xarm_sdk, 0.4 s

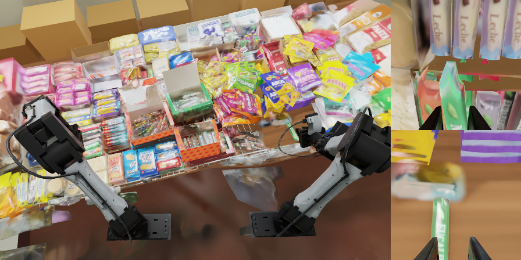R 379 -417 52, 76 16 -63, 26 -96 7, 25. L 299 510 99, -20 -9 -98, 93 29 -22, 22. Camera -44 38 922, 45 1 -89, -2 -100 -2
right.set_servo_cartesian([378.9, -416.6, 52.4, 173.8, -50.3, 19.8])
right.set_gripper_position(220)
left.set_servo_cartesian([298.6, 510.4, 99.1, -167.5, 1.5, 107.5])
left.set_gripper_position(188)

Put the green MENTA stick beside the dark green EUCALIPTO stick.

right.set_servo_cartesian([379.0, -416.5, 52.5, 173.8, -50.3, 19.8])
right.set_gripper_position(214)
left.set_servo_cartesian([300.1, 513.1, 93.9, -166.8, 1.2, 107.6])
left.set_gripper_position(0)
